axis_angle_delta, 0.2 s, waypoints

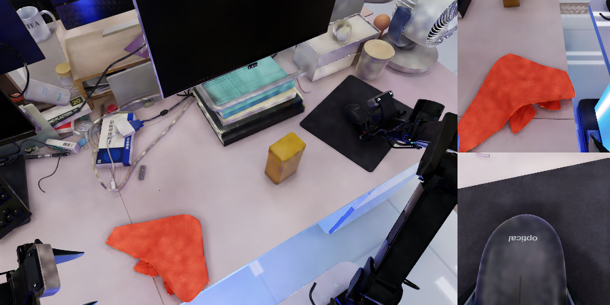R 371 -666 20, 82 1 -58, 0 -100 -2, 59. L 283 152 204, -2 -82 -57, -100 2 1, 87. Camera 82 -22 764, 45 -26 -85, -50 -87 0

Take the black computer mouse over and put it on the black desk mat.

right position: -0.1 -0.1 -0.3; rotation: -0.69 0.60 -0.40 0.7; gripper: 1.9
left position: 0.0 0.0 0.0; rotation: 0.80 0.60 -0.10 0.4; gripper: 8.7
